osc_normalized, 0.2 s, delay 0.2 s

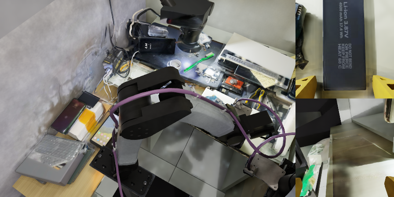R 127 -234 285, 14 0 -99, 97 -18 14, 93. L 286 -86 209, 56 -3 -83, -7 -100 -1, 61. Camera -118 2 868, 48 27 -83, 49 -87 0

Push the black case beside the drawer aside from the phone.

[0.000, 0.000, 0.000, 0.000, 0.000, 0.000, -1.00, -0.030, 0.092, 0.078, -0.006, 0.016, -0.003, -0.32]
